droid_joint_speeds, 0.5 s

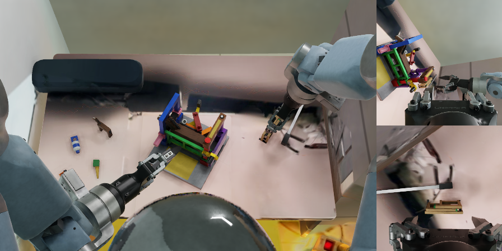R joints 45 66 -138 73 -76 14 24, 542 -289 79, 12 14 -98, -76 65 0, 102. L joints -55 -79 143 -130 151 -31 65, 392 -4 270, 59 -70 -40, 9 -44 90, 47. Camera 5 8 1215, 43 -5 -90, -11 -99 0

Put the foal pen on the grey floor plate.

[-0.16, 0.04, 0.04, -0.14, 0.02, -0.02, -0.01, 0.01, 0.00, 0.00, 0.00, 0.00, 0.00, 0.00, 0.00, 0.53]
